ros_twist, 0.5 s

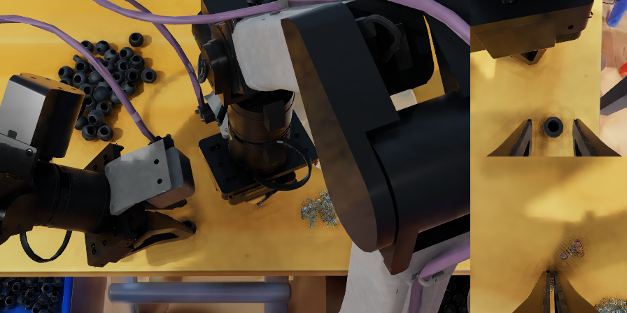R 236 -95 12, -2 0 -100, 41 -91 0, 3. L 195 -13 37, 15 -77 -63, -98 -20 1, 30. Camera -150 -74 755, 50 0 -87, 0 -100 0

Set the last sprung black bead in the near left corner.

right_twist: {linear: {x: -0.003, y: -0.001, z: 0.047}, angular: {x: 0.00, y: 0.01, z: 0.00}}
right_gripper: {position: 0.000}
left_twist: {linear: {x: 0.000, y: 0.000, z: -0.018}, angular: {x: 0.00, y: 0.00, z: 0.00}}
left_gripper: {position: 0.030}
